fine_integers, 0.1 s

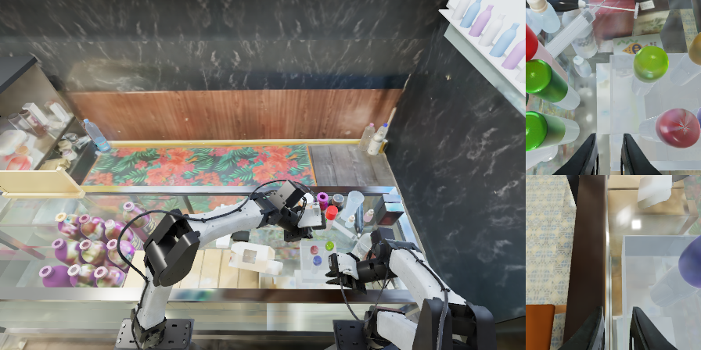R 136 -200 68, 1 76 -65, 100 -3 -1, 18. L 267 -145 102, -1 -66 -75, -100 3 -2, 18. Camera -106 -11 859, 63 2 -78, 1 -100 -1
13639,-19998,6826,-17348,-16865,-7909,1770,26717,-14511,10188,17671,-18441,6859,1757

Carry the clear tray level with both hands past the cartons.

14189,-19687,5187,-17330,-16860,-8011,1748,26842,-15219,5894,18062,-18331,6411,1650
